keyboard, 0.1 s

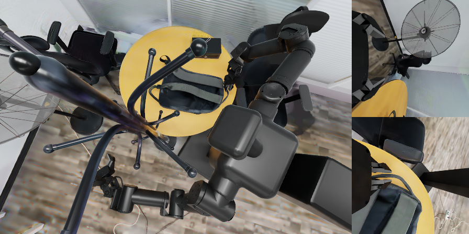R 402 1012 397, 8 91 -40, -98 0 -20, 22. L -446 852 -95, -56 28 78, 81 -1 58, 107. Camera 1115, 0 98 17, 100 0 0

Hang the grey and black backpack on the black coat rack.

R> f1 s1 x1
